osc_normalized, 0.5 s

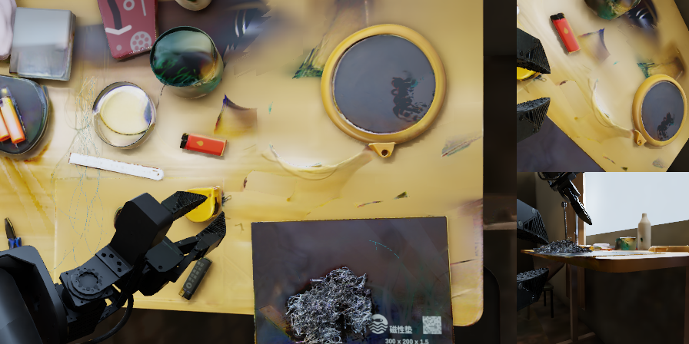R 46 -100 3, 60 80 -7, -4 -5 -100, 31. L 279 229 107, 41 -34 -85, -64 -77 0, 31. Camera 300 -2 863, 4 21 -98, 1 -98 -21

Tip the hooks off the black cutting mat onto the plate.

[0.086, 0.114, -0.004, 0.032, -0.017, 0.015, 0.36, -0.002, -0.001, -0.002, 0.000, 0.000, 0.000, 0.36]
